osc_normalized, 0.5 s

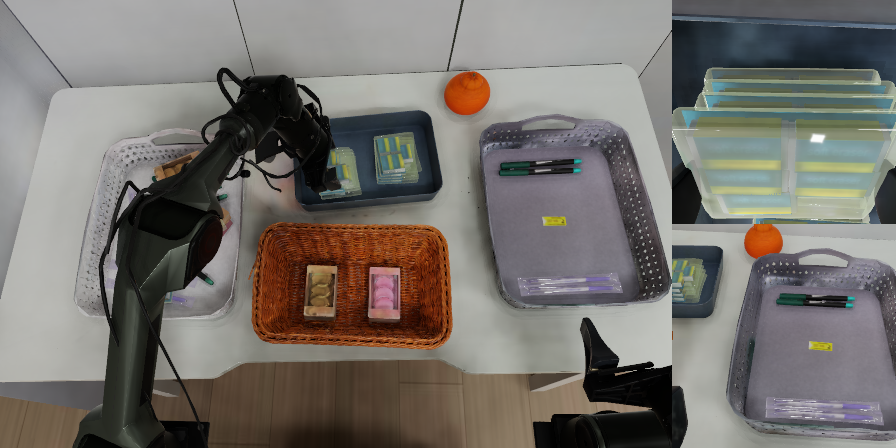R 113 -302 281, 88 2 -48, 4 -100 3, 100. L 464 45 57, 2 -33 -95, 100 8 -1, 76. Camera -2 1 864, 40 4 -92, -3 -100 -6

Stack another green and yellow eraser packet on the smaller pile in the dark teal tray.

[0.000, 0.000, 0.000, 0.000, 0.000, 0.000, -1.00, 0.000, -0.001, -0.004, 0.000, 0.000, 0.000, -0.30]
